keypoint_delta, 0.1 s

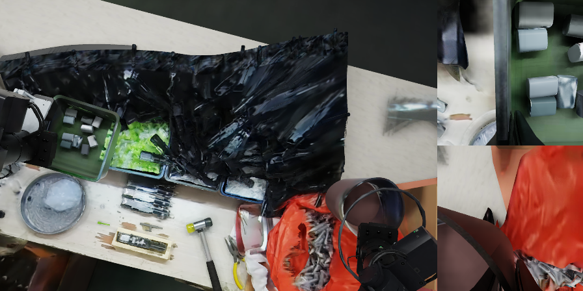R 422 695 -3, 43 82 38, 4 40 -92, 14. L -266 746 189, 16 93 33, 97 -9 -22, 3. Camera 890, 13 96 25, 99 -13 0

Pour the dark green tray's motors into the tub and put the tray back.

R428481500494499504500494515 L526436494496483538506478541
